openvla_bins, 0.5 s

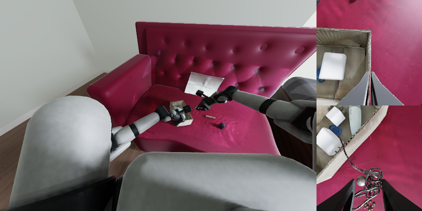R 312 16 723, -40 43 81, 62 -53 59, 37. L 180 108 670, 69 38 62, 22 70 -67, 3. Base. Camera 634, 0 -69 -72

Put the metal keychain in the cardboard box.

96 100 114 111 183 173 0 128 128 128 128 128 128 0 128 128 128
